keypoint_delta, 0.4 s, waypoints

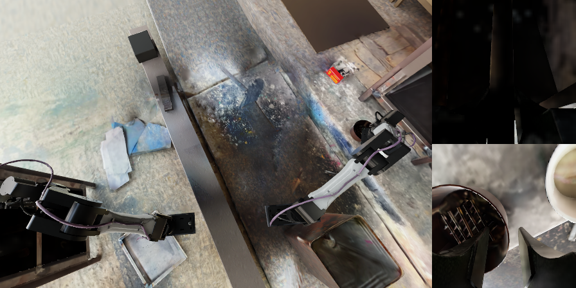R 745 1003 343, 51 86 4, -19 16 -97, 37. L -749 785 38, -95 30 -13, -14 1 99, 28. Camera 1271, -1 95 31, 100 1 0

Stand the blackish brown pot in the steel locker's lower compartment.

R500500500499501496501499505 L431515489509508461503509517
